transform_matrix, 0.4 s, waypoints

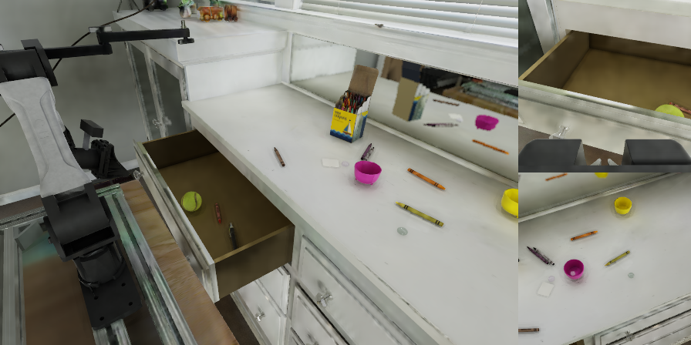R 122 429 -106, 89 14 -43, 18 -98 6, 7. Camera 30 -409 400, 48 68 -56, 82 -58 0
matrix: 0.414 0.183 0.892 0.122 0.129 -0.981 0.142 0.429 0.901 0.056 -0.430 -0.106; gripper: 0.007

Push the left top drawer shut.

matrix: 0.391 0.167 0.905 0.159 0.085 -0.986 0.145 0.464 0.916 0.020 -0.400 -0.156; gripper: 0.000
